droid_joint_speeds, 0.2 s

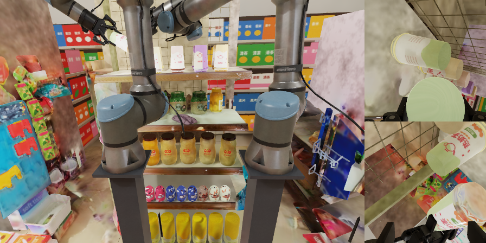R joints -36 -96 -102 -1 104 121, 467 265 214, 36 87 -35, -65 -4 -76, 87. L joints -32 -91 -81 -135 48 39, 456 386 168, 35 -73 -58, 37 -46 81, 61. Camera -565 2 112, 93 6 -36, 5 -100 -3

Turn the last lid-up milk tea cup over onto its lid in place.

[-0.05, 0.07, -0.06, -0.01, 0.05, -0.02, 0.00, -0.13, 0.35, -0.29, 0.65, 0.22, -0.13, 0.76]
